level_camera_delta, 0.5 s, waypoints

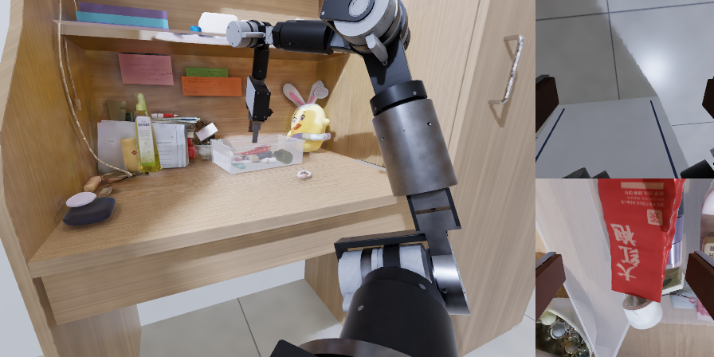R -50 116 848, -14 93 33, 21 35 -91, 64. L -355 315 -153, -3 100 -5, 28 -4 -96, 74. Base. Head -62 17. Camera 215, 0 31 95, 100 1 0

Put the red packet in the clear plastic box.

R499483500501499500510 L500500500500500500500 B500500500 E501500
